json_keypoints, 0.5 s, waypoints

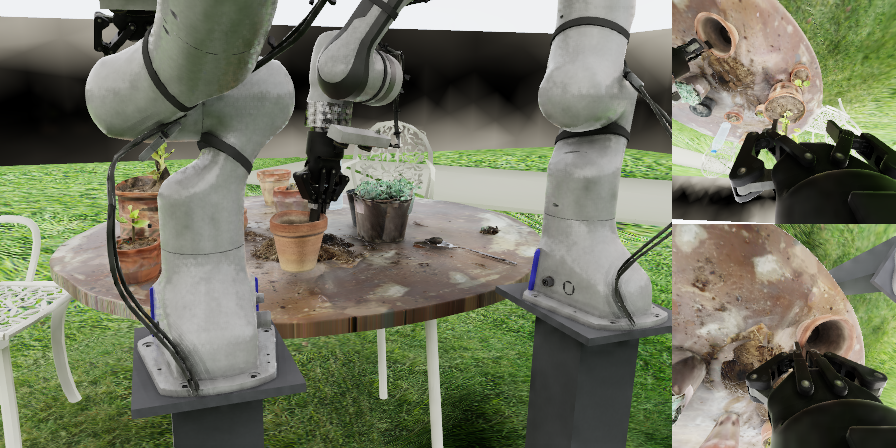R 293 62 114, -6 14 -99, -43 89 15, 10. L 343 365 383, 44 -1 -90, -2 100 -2, 88. Camera -778 366 358, 93 -30 -23, -30 -95 0
{"right": {"points": [299.7, 45.2, 232.5, 299.3, 48.3, 111.6, 286.3, 74.9, 116.1]}, "left": {"points": [290.2, 366.7, 490.4, 341.5, 419.6, 381.3, 344.2, 311.2, 383.9]}}

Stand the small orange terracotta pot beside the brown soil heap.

{"right": {"points": [305.4, 55.8, 236.9, 302.9, 62.2, 116.7, 294.4, 80.4, 119.5]}}
